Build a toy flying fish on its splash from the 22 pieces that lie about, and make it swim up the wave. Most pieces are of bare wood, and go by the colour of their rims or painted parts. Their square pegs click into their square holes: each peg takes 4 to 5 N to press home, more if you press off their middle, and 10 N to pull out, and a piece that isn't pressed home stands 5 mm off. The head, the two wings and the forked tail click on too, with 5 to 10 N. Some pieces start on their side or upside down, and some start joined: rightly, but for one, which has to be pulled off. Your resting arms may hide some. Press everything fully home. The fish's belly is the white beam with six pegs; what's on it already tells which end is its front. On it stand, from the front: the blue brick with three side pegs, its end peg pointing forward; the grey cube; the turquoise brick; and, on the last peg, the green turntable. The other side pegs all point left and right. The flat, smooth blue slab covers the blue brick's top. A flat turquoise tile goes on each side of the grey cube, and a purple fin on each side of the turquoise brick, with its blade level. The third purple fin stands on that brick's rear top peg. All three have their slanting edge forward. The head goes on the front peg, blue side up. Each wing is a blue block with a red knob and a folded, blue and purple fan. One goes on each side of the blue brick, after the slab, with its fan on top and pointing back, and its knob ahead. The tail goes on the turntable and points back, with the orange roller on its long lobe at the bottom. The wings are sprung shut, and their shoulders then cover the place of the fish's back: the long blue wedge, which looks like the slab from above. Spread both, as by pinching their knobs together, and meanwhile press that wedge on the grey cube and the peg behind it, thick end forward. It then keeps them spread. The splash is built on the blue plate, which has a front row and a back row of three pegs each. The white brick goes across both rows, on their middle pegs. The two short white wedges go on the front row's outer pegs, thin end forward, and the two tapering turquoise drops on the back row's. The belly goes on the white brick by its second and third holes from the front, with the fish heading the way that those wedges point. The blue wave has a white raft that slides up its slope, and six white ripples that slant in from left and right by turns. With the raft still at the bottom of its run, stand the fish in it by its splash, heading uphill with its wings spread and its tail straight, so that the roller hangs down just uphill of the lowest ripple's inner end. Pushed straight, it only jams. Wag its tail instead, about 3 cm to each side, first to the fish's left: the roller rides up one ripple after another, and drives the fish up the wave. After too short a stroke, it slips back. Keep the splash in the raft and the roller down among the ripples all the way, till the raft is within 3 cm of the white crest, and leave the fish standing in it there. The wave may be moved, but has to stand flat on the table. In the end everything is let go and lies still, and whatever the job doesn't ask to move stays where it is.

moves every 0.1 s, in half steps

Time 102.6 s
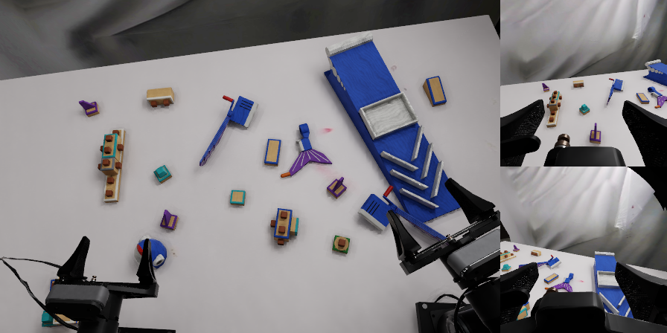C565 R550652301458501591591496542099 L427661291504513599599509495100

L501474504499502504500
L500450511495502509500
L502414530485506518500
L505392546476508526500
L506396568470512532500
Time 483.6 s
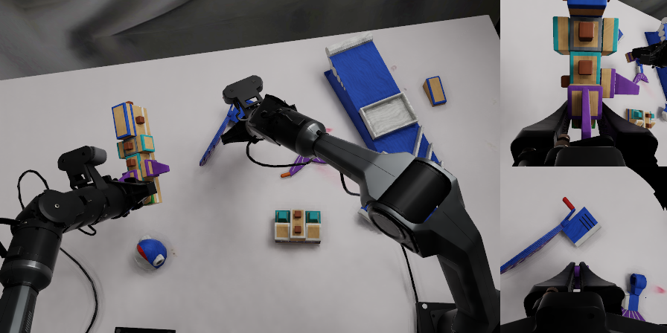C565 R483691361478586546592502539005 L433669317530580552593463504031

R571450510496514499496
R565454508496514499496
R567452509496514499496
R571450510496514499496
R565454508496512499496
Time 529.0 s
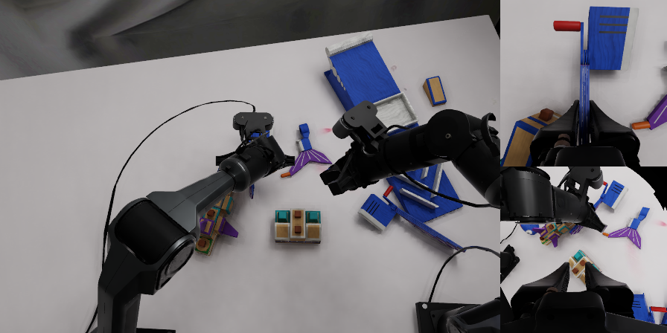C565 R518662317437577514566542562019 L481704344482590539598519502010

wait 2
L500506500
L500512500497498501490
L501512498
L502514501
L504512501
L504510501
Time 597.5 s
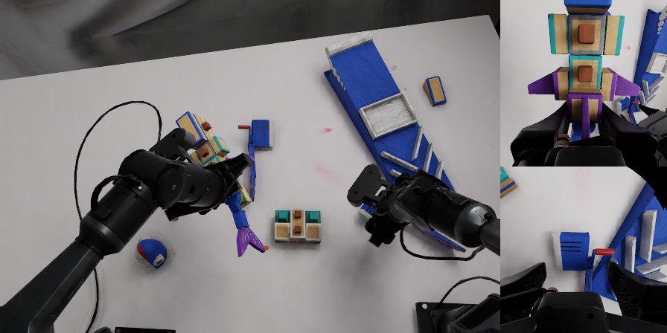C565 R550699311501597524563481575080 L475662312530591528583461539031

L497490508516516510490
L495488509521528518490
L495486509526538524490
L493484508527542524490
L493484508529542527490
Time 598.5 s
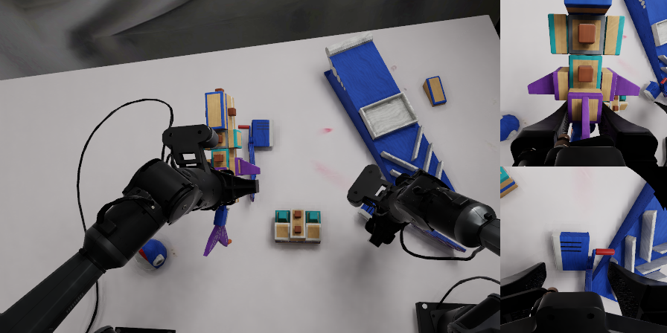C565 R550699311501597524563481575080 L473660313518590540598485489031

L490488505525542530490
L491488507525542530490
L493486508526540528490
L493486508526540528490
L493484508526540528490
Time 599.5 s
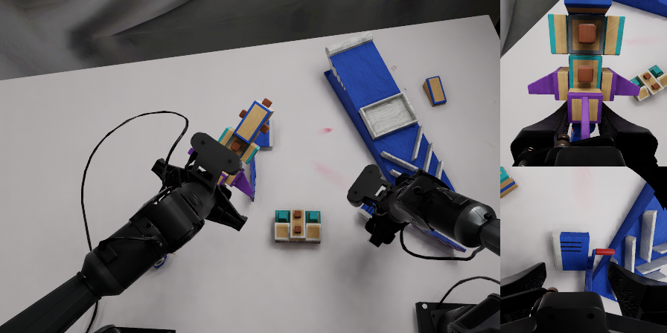C565 R550699311501597524563481575080 L469658314508583556579529445031

L499482508525540530490
L499484508525540530490
L497482508525540530490
L497482508525540530490
L499482508527538531490
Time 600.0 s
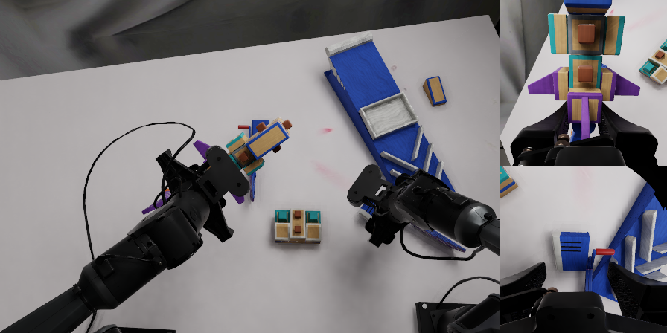C565 R550699311501597524563481575080 L467656314506576565551554432031

L500482506527538531490
L500482506525538530490
L500482506525538530490
L502482507525536530490
L502482505527536533490
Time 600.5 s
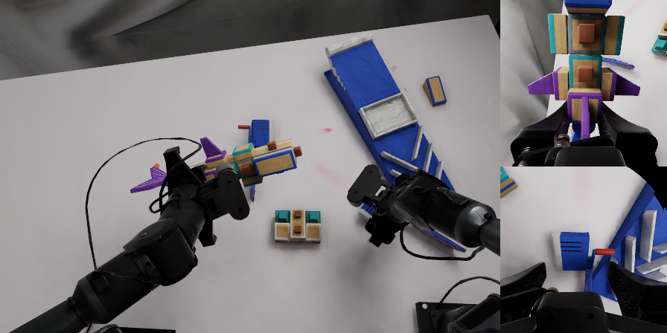C565 R550699311501597524563481575080 L465654315507568573520571433031

L501482504527536533490
L501484504527536533490
L501484504525536532490
L501484503525534532490
L501482503526534535490
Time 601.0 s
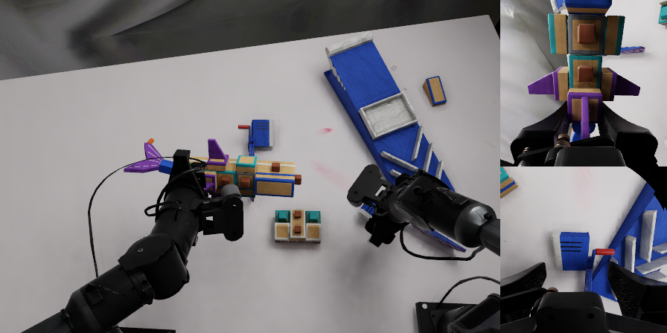C565 R550699311501597524563481575080 L464652316509558581488581443031

L501482503526534535490
L501482503526534535490
L501484503526532535490
L499484502526532535490
L499484504526530535490
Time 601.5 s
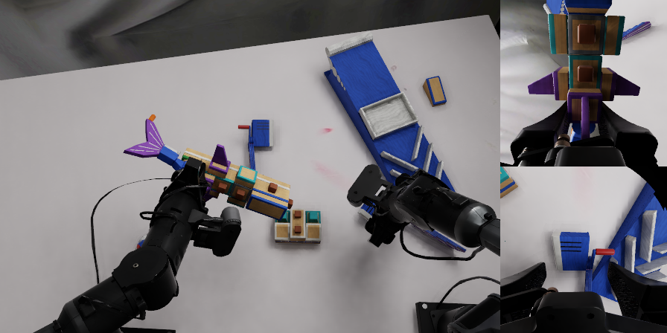C565 R550699311501597524563481575080 L463650316514548586457582461031

L499484504528530535490
L497486503528528535490
L495486502527528537490
L495486502527528537490
L496486501524522529490
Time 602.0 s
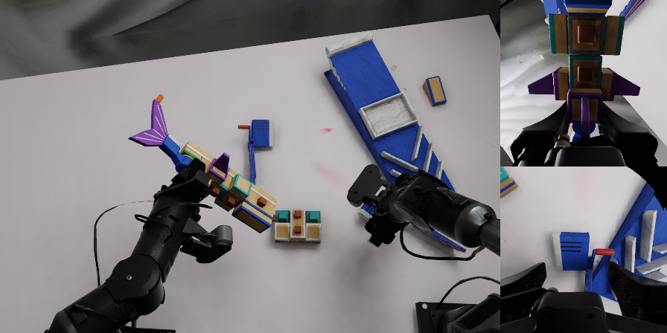C565 R550699311501597524563481575080 L462648317521538590433573485031

L497488501519518524490
L500492500512510515490
L498494499506506506490
L498496499
L498496499
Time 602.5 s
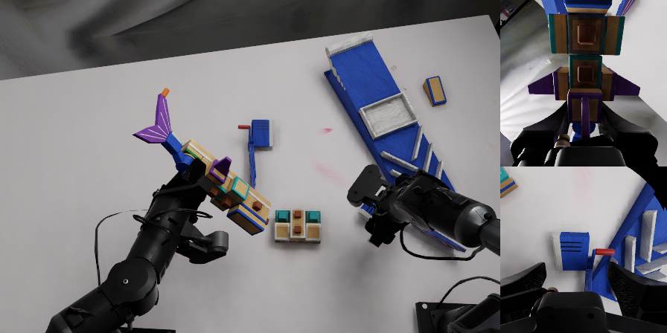C565 R550699311501597524563481575080 L462648317524535591427568493031

L498496499
L498496499
L498496499
L498496499
L498496499
L498496499
L498496499
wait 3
R498514495496502499500
R495528490494502498500
R496536494
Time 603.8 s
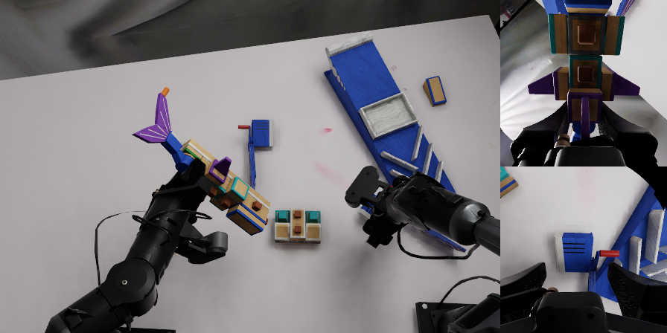C565 R549701310501597522564482575080 L462647317525534591427568495031

R499536497
R505526498
R507522498
R507520498
R506522500
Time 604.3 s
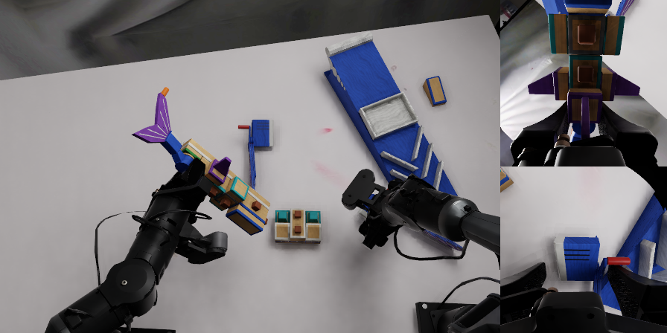C565 R548706311501598522564483575080 L462647317525534591427568495031

R507518498
R507516498
R509516499
R509516499
R509516499
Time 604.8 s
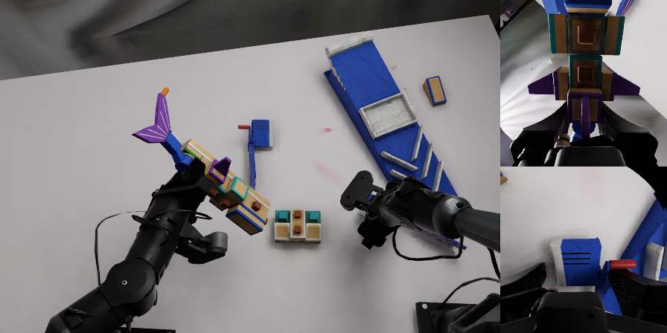C565 R548708311501598522564483575080 L462647317525534591427568495031

R510510497
R510508497
R510506497
R508504494
R508504494
R508504494
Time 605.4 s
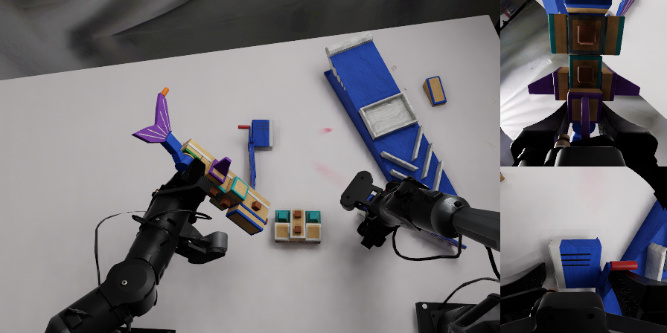C565 R548709311501598522564483575080 L462647317525534591427568495031

R508504494
R508504494
R508504494
R508502496
R504500499
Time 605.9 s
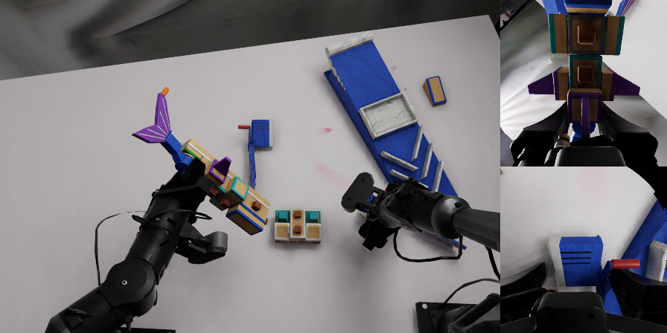C565 R549710311502598522564482575080 L462647317525534591427568495031

hold
hold
hold
R502500501501502498460
R502500501501502498460
R502500501500500500460
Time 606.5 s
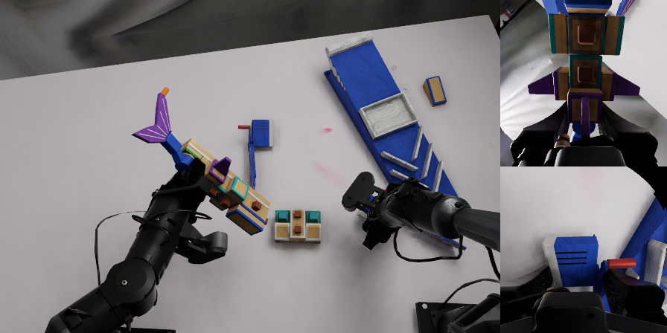C565 R549709311502597522564482574059 L462647317525534591427568495031

R501500498498500499460
R499500497498498499460
R499500497498500499460
R499486497
R499470497
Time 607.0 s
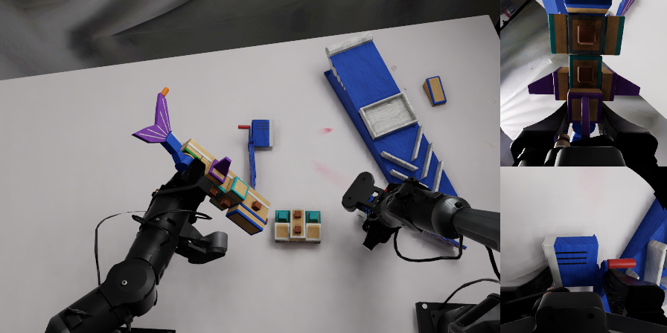C565 R549709311502598522564482575059 L462647317525534591427568495031

R498456499
R497448503
R495452502501508504490
R494458500499516508490
R492456497495528513490
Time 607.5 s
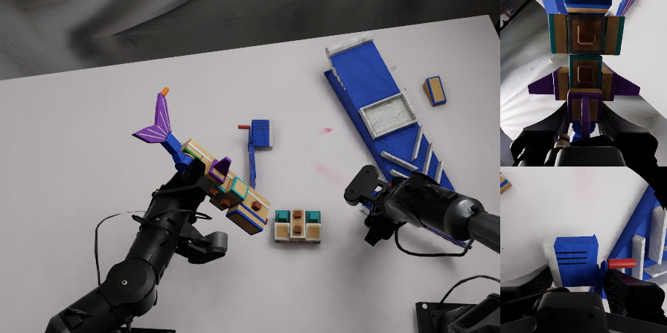C565 R549702311502598521568484572059 L462647317525534591427568495031

R492452497493538519490
R489448496493542521490
R485448495492544523490
R483450494490546522490
R480452495490546522490
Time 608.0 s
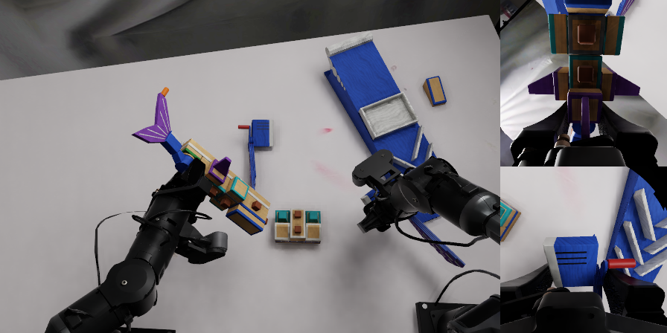C565 R547693310495599516587497550059 L462647317525534591427568495031

R478452496490546522490
R477454494488546521490
R477454494488544521490
R475456493488544523490
R472456494488544523490
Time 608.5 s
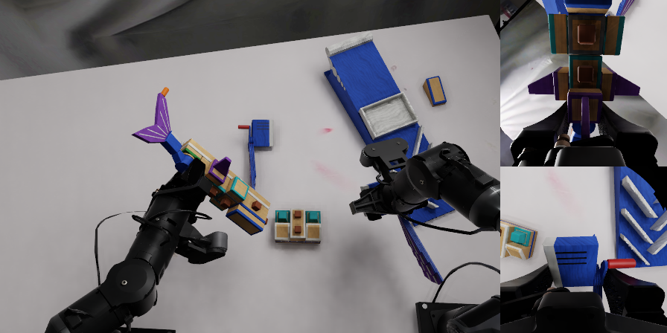C565 R544686309486598511597511521059 L462647317525534591427568495031

R470458494486544523490
R468458495486544523490
R468458495486544523490
R467460493484544522490
R467460493484542522490
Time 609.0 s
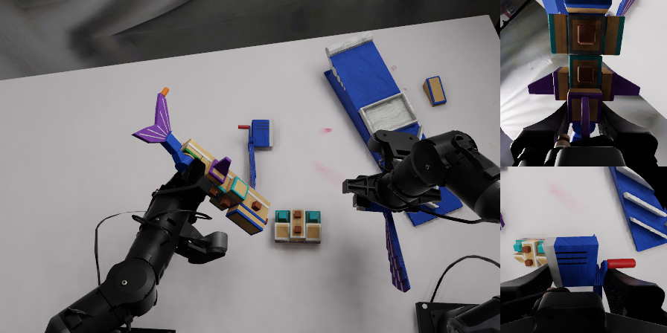C565 R538680309476597508596525488059 L462647317525534591427568495031

R467462493484540522490
R470466494484534520490
R472468494488528517490
R480474497493516513490
R482476496494514511490
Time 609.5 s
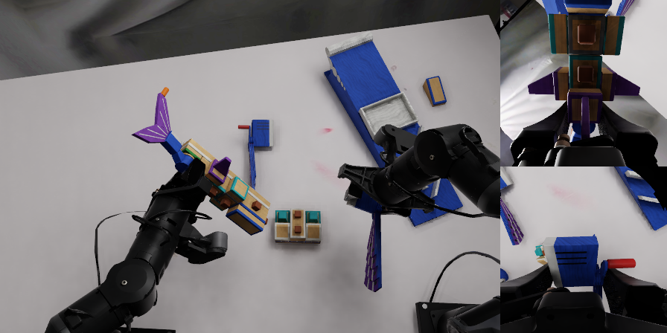C565 R534677308469595505589531466059 L462647317525534591427568495031

R482476496492516510490
R480474495492518512490
R478474496491520514490
R482478496493514513490
R486480497495508509490
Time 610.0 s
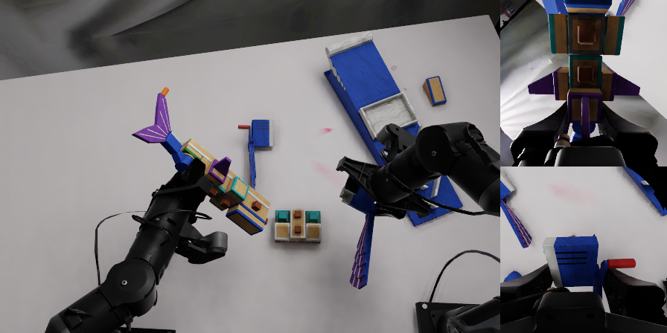C565 R532675308464593504583534455059 L462647317525534591427568495031

R491484497498502506490
R492484497
R492486497
R492486497
R492486497
R492486497
R492486497
R492486497
R492486497
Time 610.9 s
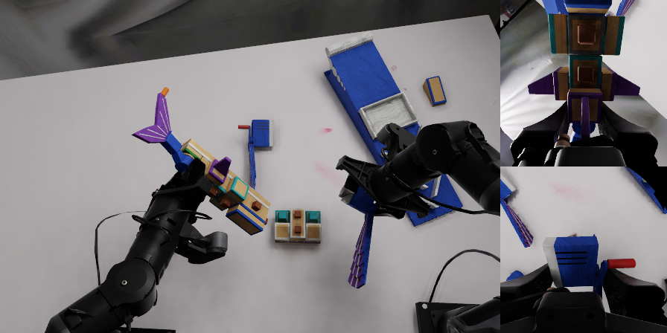C565 R531674308464593504582534454059 L462647317525534591427568495031

R494488498
R496492499
R498496499
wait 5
R488490498494514506490
R478482496487526512490
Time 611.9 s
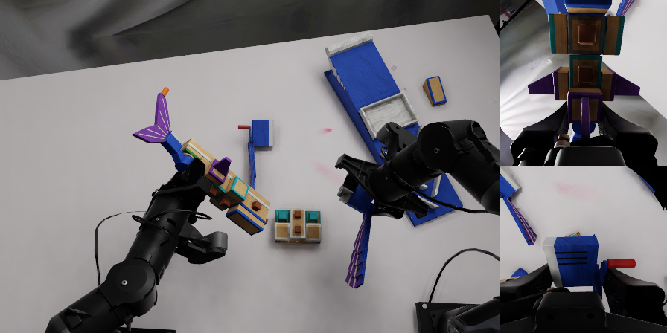C565 R530672308461592504580536451059 L462647317525534591427568495031

R472476496479536516490
R468476495476538519490
R468476495476540519490
R468478495474538519490
R468478495474538519490
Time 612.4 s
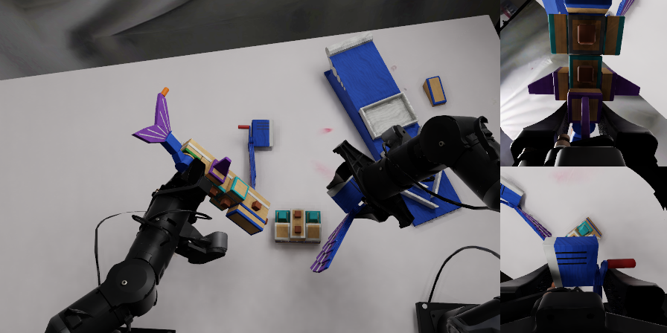C565 R524668307451587502561536429059 L462647317525534591427568495031

R467478497474538520490
R465478496472536520490
R465478496472536520490
R465480496470536519490
R463480496469536521490
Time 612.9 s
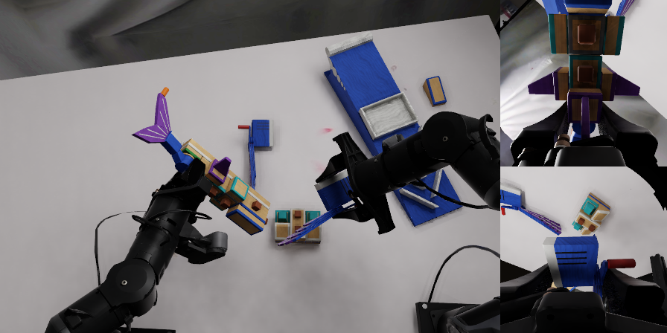C565 R516662306439579501533527410059 L462647317525534591427568495031

R461482497467534520490
R459486496467534520490
R459490496466534520490
R457494496466532520490
R455496497464532519490
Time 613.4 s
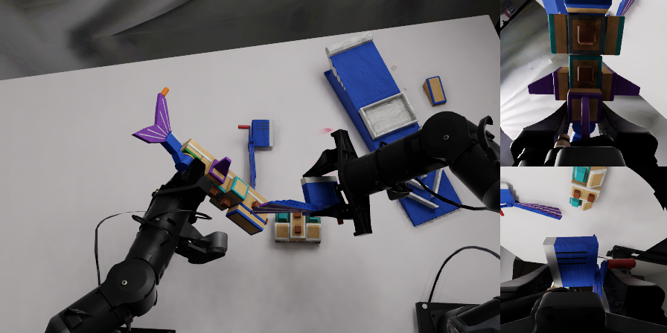C565 R509657306428569500509510401059 L462647317525534591427568495031

R453500496463532521490
R452504498461532520490
R449506499461530520490
R448508499459530520490
R448508499459528520490
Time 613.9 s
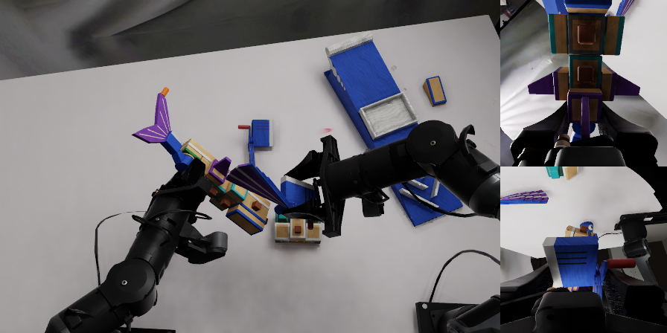C565 R499655305418557501490486401059 L462647317525534591427568495031

R464512500470520513490
R468516501475516510490
R469518498478514509490
R469520498478514509490
R471520498478512507490
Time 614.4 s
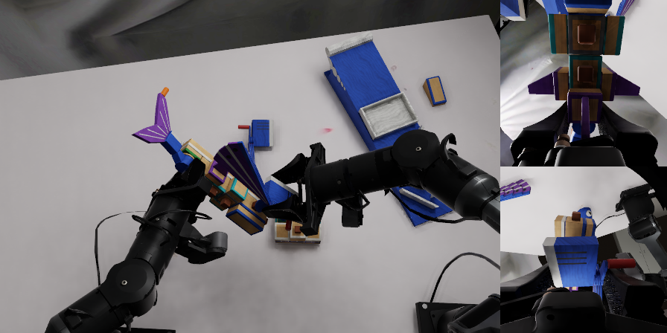C565 R492655305413549502482472406059 L462647317525534591427568495031

R479520499482510504490
R484522498487508502490
R484526497490506499490
R484528497492504497490
R486530497492502497490
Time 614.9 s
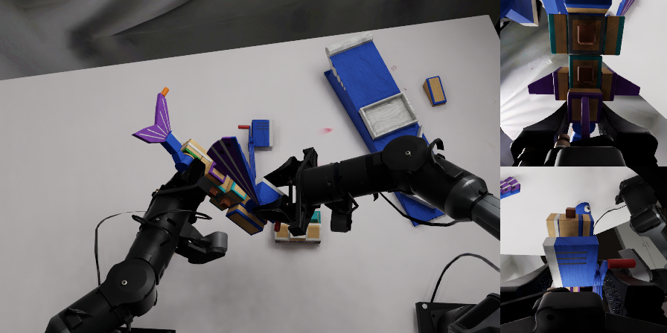C565 R488656305412547503479466408059 L462647317525534591427568495031

R490526499492502497490
R494522498494502498490
R499520497
R499520497
R499520496
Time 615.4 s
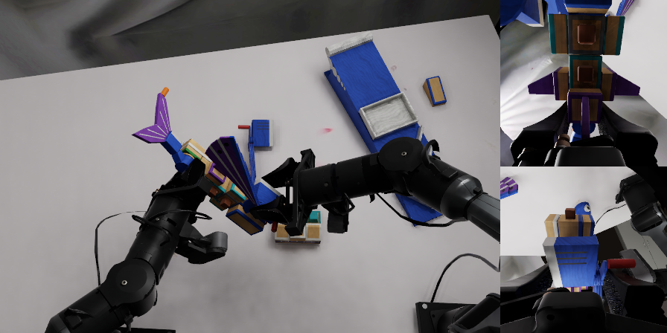C565 R487656305412547503479465409059 L462647317525534591427568495031

R499518497
R499518496
R499518497
R499518497
R499518497
R499518497
R499518497
R501516498
R501510498
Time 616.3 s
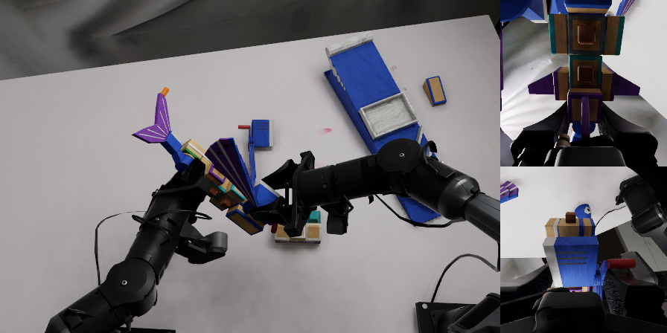C565 R487658305412547503478465409059 L462647317525534591427568495031

R501508498
R501506498
R501506498
R501506498
R501506498
R501506498
R501506498
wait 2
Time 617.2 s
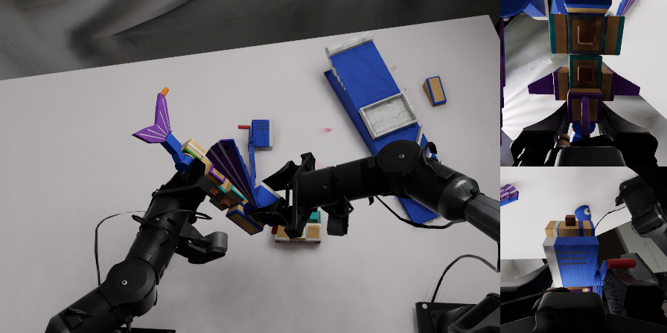C565 R488659305412548502478464409059 L462647317525534591427568495031

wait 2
R495502496500502500490
R492504493502506501490
R489504490502510501490
R492500493502508501490
R497492497504506501490
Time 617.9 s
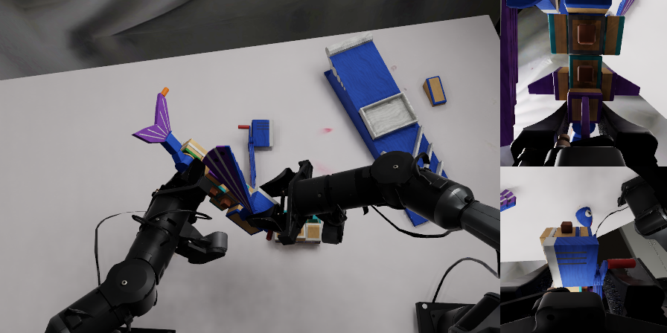C565 R486661303413549506474464411059 L462647317525534591427568495031

R500488500
R503488499
R503488499
R501488498
R500488500
R500488500
R500488500
R500488500
R500488500
R500490500
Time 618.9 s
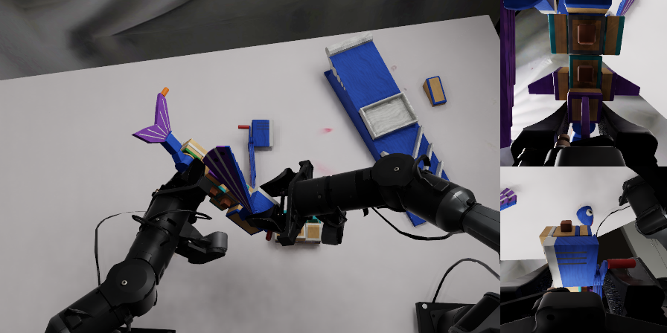C565 R486661303413549507473465410059 L462647317525534591427568495031

R500492500
R500494500
R500496500
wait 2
R503490503501498503490
R505484504502498505490
R504486501
R502488501
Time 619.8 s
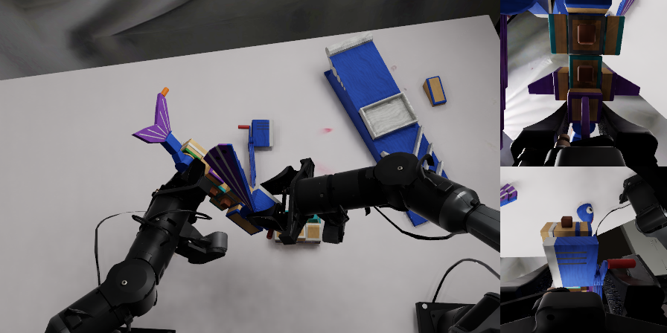C565 R486659304412547508474466410059 L462647317525534591427568495031

R501492498
R501492498
R499492497
R499494497
R501494498
R499494497
R499494497
R501494498
R501494498
R499494497
R499494497
R497500497
R493504495497498501490
R493504495
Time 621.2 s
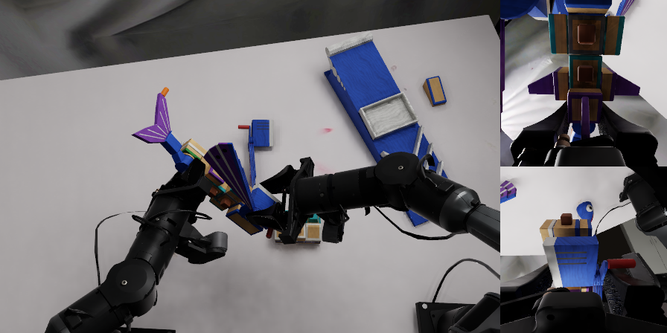C565 R486659304412546508474466410059 L462647317525534591427568495031

R493508495
R492512497
R492510499
R492508504
R494508504
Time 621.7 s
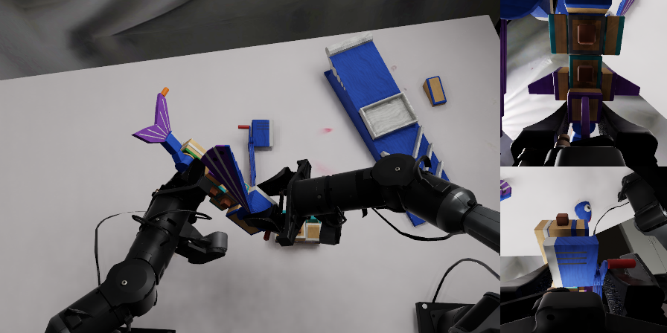C565 R485659303412546507475465410059 L462647317525534591427568495031

R494506504
R494506504
R492506506
R490508505
R490508505
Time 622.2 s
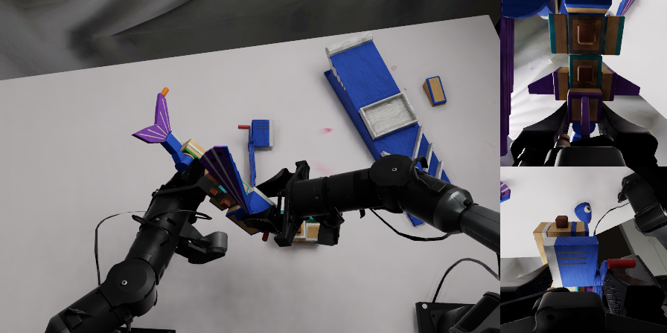C565 R484660303412546507474465410059 L462647317525534591427568495031

R492506506
R494504506
R494504504
R496504505
R496504505
R496504505
R496504505
R496504505
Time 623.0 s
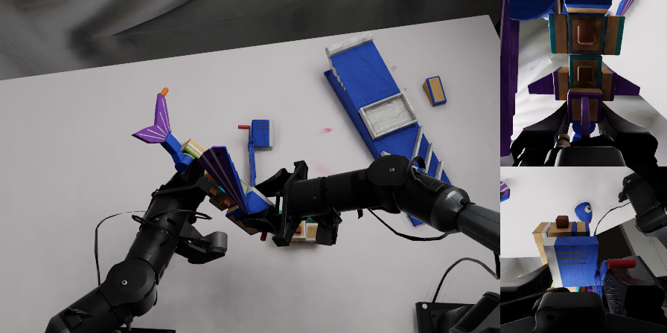C565 R483660303412547507474465410059 L462647317525534591427568494031

R497502503
hold
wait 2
R496504499 L502496501
R494506498 L504494499
R492510497499498497490 L508492501501500498490
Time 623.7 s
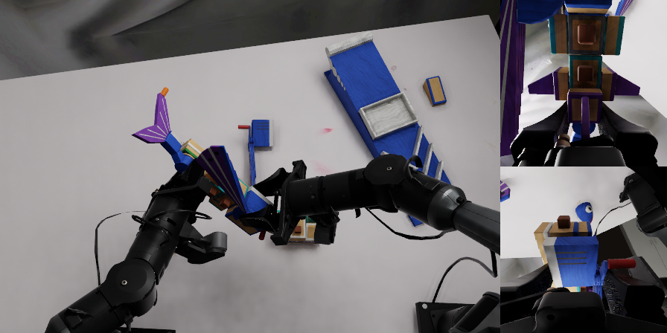C565 R483661304412547507474465410059 L462647317524534591426567495031

R491512495 L508490501
R490514492 L513486500500502494490
R491516490 L517484500501502492490
R493514491 L517484500500502489490
R495512490 L517486500500502489490
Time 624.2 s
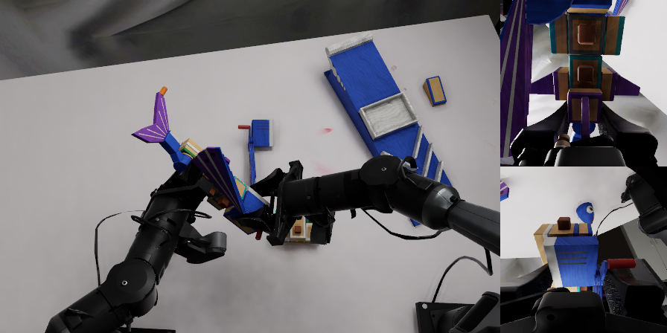C565 R481662304412547507474465410059 L461647317523534591425566495031

R497510490 L517486500500502489490
R499510491 L517486500500502489490
R498510489 L517486500500502489490
R497510490 L517488500500502489490
R499510491 L517486500500502489490
R498512489 L515488499500502489490
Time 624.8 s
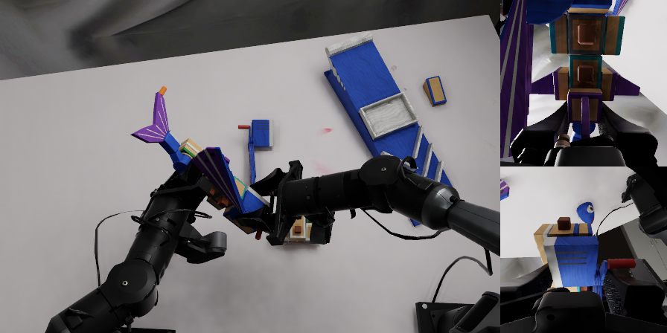C565 R481662304412547508474466410059 L461647317523533591425566495031

R498512489 L515488499500502489490
R498510489496496499490 L515488499498502489490
R500512489496496499490 L515488499498502489490
R498510489496496499490 L515488499500502489490
R498512489494496498490 L515488499500502489490
R500512489494496498490 L515488499500502489490
R500510489 L515488499500502489490
R500510489 L517488500500502489490
R500510489 L517488500500502489490
R498512489494496498490 L517486500500504487490
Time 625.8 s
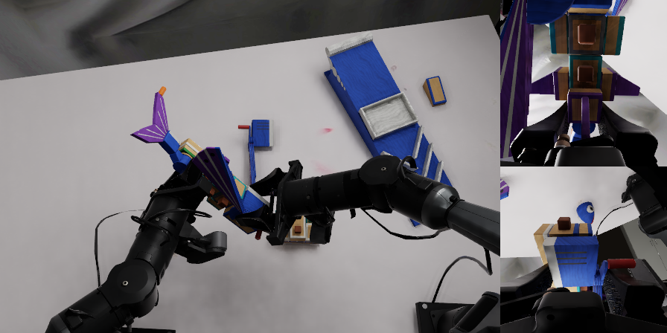C565 R481662304412547508474466410059 L461647317522534592425566494031

R498512487494496500490 L520484498498504487490
R498514487493494502490 L522482499498504487490
R498514487493494502490 L524480498499504485490
R498514487493494502490 L524480498499504485490
R499512485494496500490 L524482498499504485490
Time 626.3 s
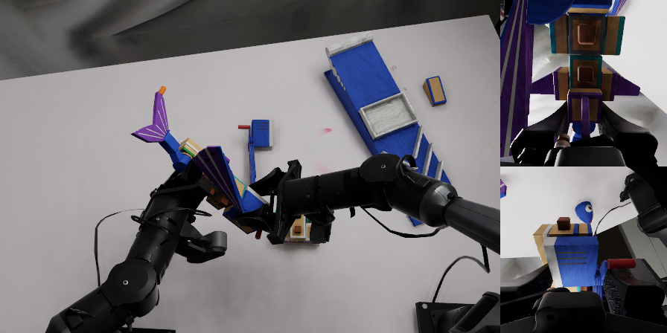C565 R481662304411545506476465410059 L461647317522534592424565494031

R499512485496496499490 L524482498499504485490
R499512485496496499490 L524482498500506483490
R499514485496496499490 L524482498500506483490
R499514485496496499490 L524482498500504483490
R499514485494496498490 L524482498500504483490
R499514485494496498490 L524484498498506482490
